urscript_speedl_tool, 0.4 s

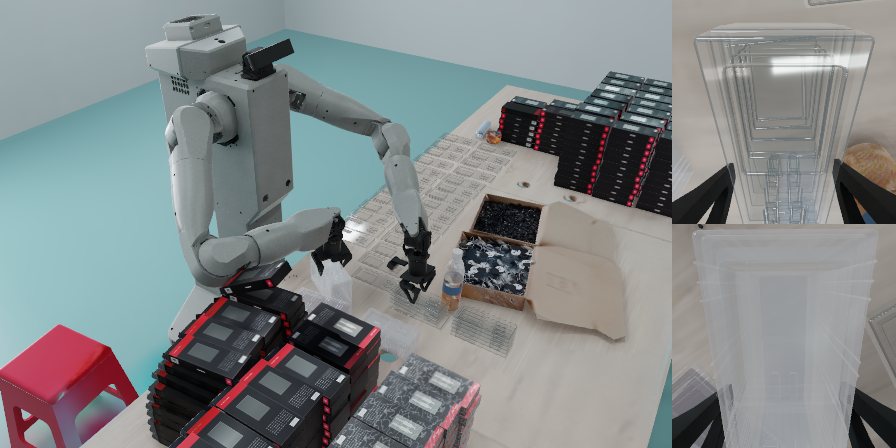R -17 1229 1530, -4 99 11, 92 -1 40, 74. L 261 1246 1424, 9 99 -6, 63 -1 78, 69. Camera 1326, 0 56 83, 100 0 0

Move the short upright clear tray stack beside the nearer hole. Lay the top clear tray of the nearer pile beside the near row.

speedl(in_tool([0.002, -0.001, -0.040, 0.00, 0.00, 0.00]), a=5) # right
rq_move(161) # right
speedl(in_tool([-0.002, 0.000, -0.020, 0.00, 0.00, 0.00]), a=5) # left
rq_move(57) # left
